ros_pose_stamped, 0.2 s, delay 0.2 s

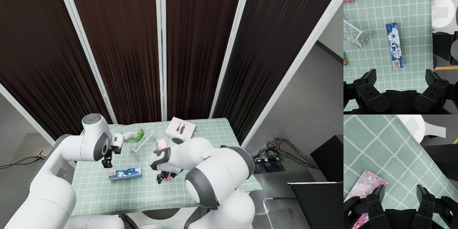R 305 -11 59, -28 26 -92, -69 62 38, 56. L 325 250 302, 0 1 -100, -100 1 0, 85. Camera -88 -53 1136, 65 -1 -76, 0 -100 1
right_pose: {position: {x: 0.3055, y: -0.0112, z: 0.0585}, orientation: {x: 0.401, y: -0.895, z: -0.178, w: 0.078}}
right_gripper: {position: 0.0559}
left_pose: {position: {x: 0.3252, y: 0.2495, z: 0.3018}, orientation: {x: -0.705, y: 0.710, z: 0.005, w: 0.002}}
left_gripper: {position: 0.0849}

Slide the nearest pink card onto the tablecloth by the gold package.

right_pose: {position: {x: 0.2991, y: -0.0133, z: 0.0214}, orientation: {x: 0.407, y: -0.892, z: -0.181, w: 0.081}}
right_gripper: {position: 0.0560}
